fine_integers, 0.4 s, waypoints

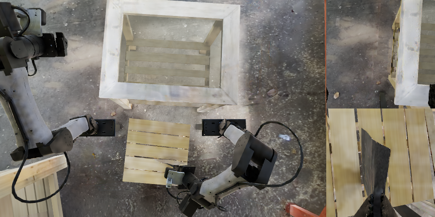R -182 -78 22, 31 43 -85, 95 -22 23, 8. L 276 352 315, 48 1 -88, 1 -100 0, 94. Camera 6 9 941, 9 -3 -100, 0 -100 3
-18207,-7754,2186,-22192,-18665,-7992,824,27600,35238,31538,-30379,-157,-7831,9400

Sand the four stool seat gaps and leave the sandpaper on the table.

-18462,-7598,87,-22136,-18552,-7876,0,27587,35230,31555,-30380,-158,-7837,9400
